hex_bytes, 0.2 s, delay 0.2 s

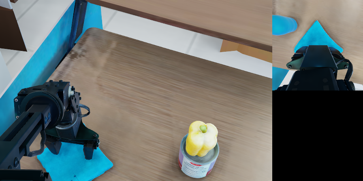R -113 536 308, -1 100 1, 99 1 -15, 49. Camera 572, 0 77 64, 100 0 0

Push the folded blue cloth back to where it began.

81D8A67F4800800800000
